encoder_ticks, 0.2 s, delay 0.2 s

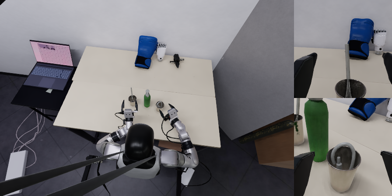R joints -11 -50 9 -22 42 16 14, 335 -122 131, 80 59 -15, 60 -79 10, 74. L joints -21 34 -43 -23 -22 -2 60, 337 118 168, 97 11 23, 11 -99 3, 74. Camera -96 -24 1053, 47 3 -88, 11 -99 2
1920,1483,2148,1797,2524,2224,2204,74,1809,2434,1559,1784,1800,2021,2733,74

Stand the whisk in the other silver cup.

done
